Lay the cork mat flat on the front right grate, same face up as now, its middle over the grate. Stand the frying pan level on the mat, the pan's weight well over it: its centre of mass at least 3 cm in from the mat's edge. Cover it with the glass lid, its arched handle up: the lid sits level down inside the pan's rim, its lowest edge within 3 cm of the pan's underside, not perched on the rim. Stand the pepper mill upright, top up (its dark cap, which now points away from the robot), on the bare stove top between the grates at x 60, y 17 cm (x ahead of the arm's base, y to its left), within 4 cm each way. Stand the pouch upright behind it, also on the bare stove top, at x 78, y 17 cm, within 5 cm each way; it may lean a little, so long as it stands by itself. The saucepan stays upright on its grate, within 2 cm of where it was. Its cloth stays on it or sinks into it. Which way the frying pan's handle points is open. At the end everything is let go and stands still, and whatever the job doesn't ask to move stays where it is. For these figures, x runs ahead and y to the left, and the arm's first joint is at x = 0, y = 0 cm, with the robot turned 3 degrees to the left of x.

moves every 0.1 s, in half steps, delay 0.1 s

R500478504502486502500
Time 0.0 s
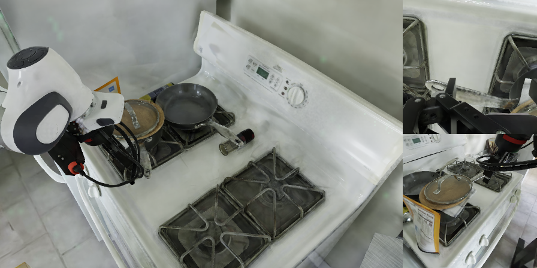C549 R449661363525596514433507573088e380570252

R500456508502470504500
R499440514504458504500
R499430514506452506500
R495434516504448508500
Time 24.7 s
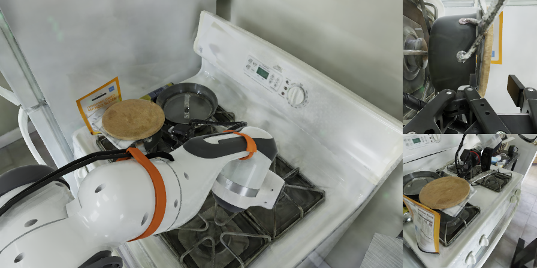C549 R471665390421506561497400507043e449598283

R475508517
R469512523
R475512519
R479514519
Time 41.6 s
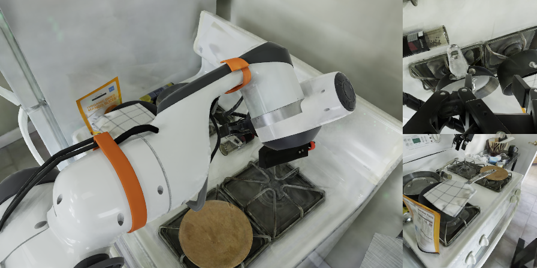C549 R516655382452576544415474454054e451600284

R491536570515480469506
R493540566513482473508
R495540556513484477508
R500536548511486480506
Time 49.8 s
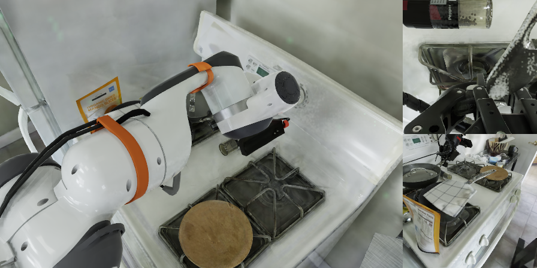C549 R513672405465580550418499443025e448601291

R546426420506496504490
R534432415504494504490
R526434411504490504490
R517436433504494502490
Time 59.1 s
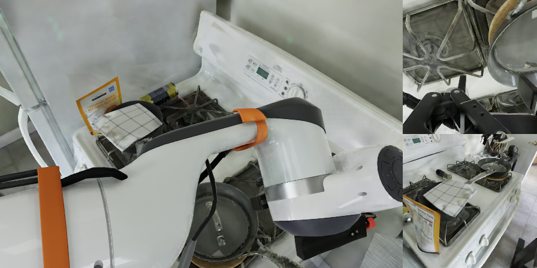C549 R536657335477588542405490469066e439583265

R482502577494540500500
R484504579492542500500
R487506565494536500500
R487512567492538498500
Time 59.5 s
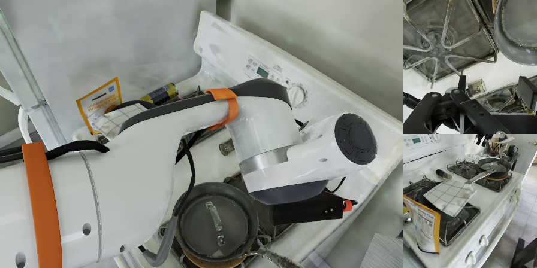C549 R533657348484589543401488489066e436582268

R489518570488540497500
R491518558490536498500
R491522566490536498500
R493524570488540499500
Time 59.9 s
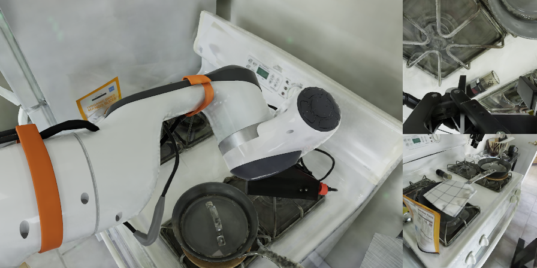C549 R531658358491591541401488505066e434581271

R497524558490536500500
R499532566490536498500
R505538572490540498500
R507540562490536498500
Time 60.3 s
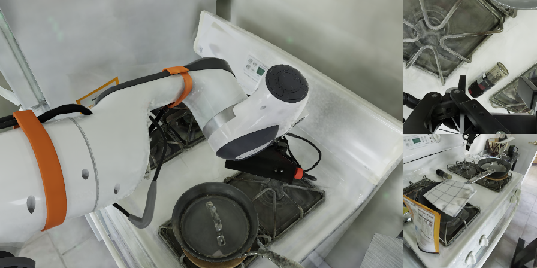C549 R529659369499593537404489526066e433582276

R509542570490536500500
R512542577490540500500
R517538569492534498500
R516540577492536498504
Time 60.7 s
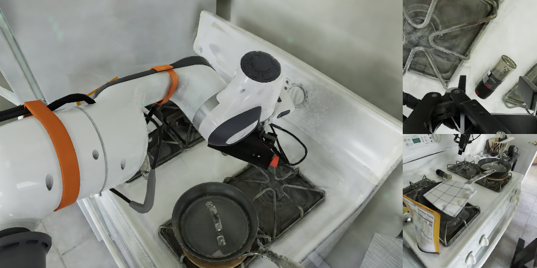C549 R527663377505595532410490542066e433584280

R514544583490540498500
R517538573492534498500
R514540579490536498500
R515540575490536500500
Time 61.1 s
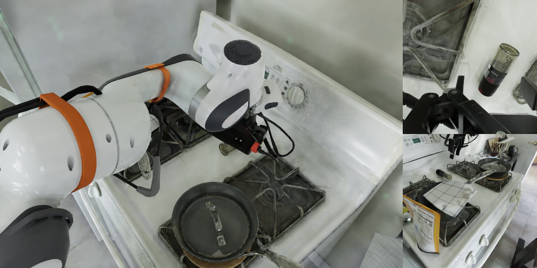C549 R526668389511596525420493559070e435589288

R515538571490534500500
R514532551492524500500
R514528543492520500500
R512526535490518500500
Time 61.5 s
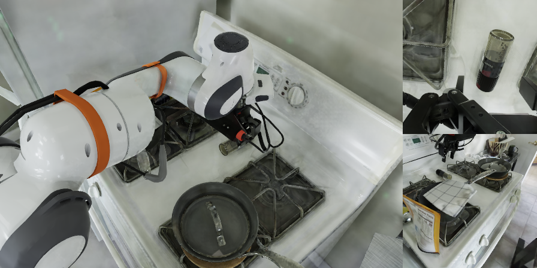C549 R525672398515597521430495571070e437595296

R511522533490516500500
R509522532492514500500
R507522530492512500500
R507522524492512500500
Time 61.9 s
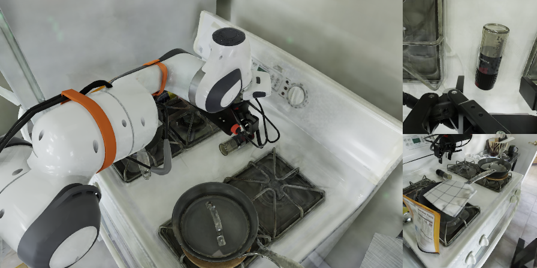C549 R526674403516597518436496577070e438600301

R507520522492512500500
R505520522492510500500
R505520522492510500500
R503518516494506500500
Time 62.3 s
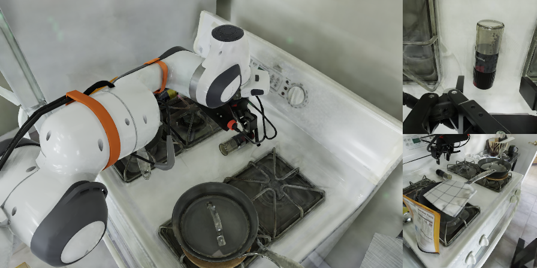C549 R526675406516597515440497580070e439604304

R505516512494504498500
R504514506
R504512502
R502512500
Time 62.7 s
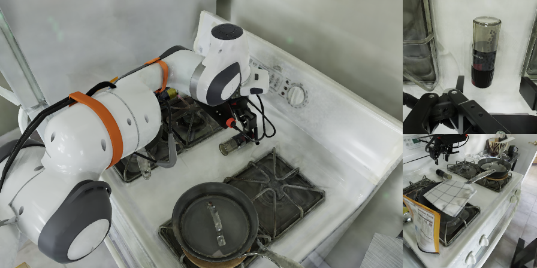C549 R526675407517597515442498581070e440606305

R500512500
R500514500
R500514502
R500514502
R500514502
R500514500
R498514500
R498512502
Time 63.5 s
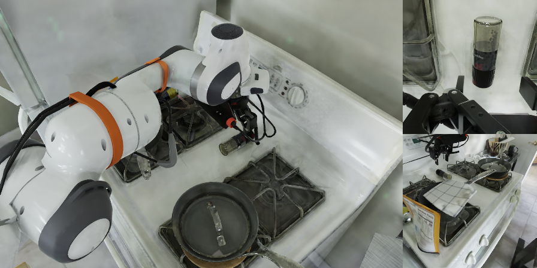C549 R526676407517598514442498581070e440606306

R500510502
R500508500
R502506500
R500508500
R500508500
R500508500
R500508500
R500508500
R500508500
R500508500
R500508502
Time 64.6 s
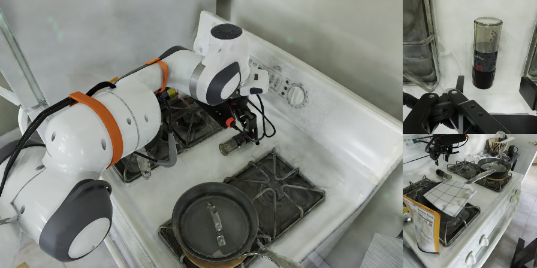C549 R526676407517598513442499581070e440607306

R500506502
hold
hold
hold
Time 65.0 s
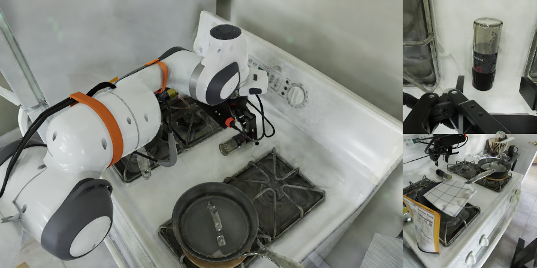C549 R526677407517598512442500581070e439608307

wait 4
R504526504
R508554506
R514576511
R517580515
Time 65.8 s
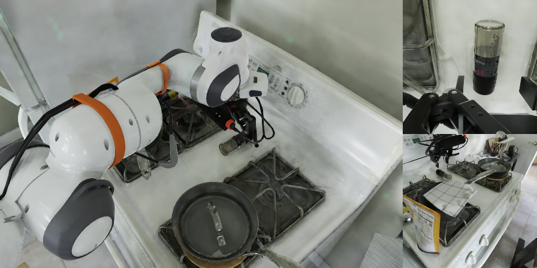C549 R526679407517598511442500581070e440608307

R519568517
R517552517
R517538517506500496500
R515528515506500496500
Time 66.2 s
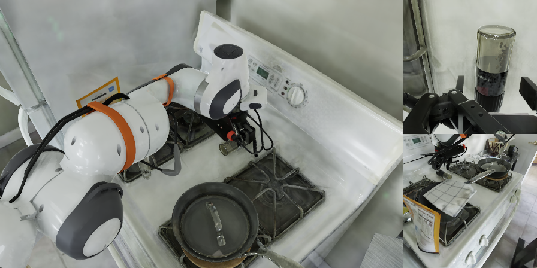C549 R527692408516598510442501581070e442614309

R513522515506500498500
R511516513
R513514513506500498500
R513514513506500496500
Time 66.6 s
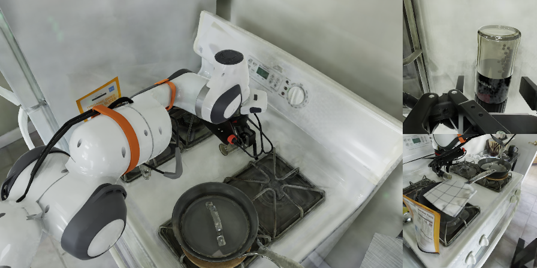C549 R528696408516598510442501581070e443616310

R513516513506500496500
R512514511506500496500
R512512511
R512510511
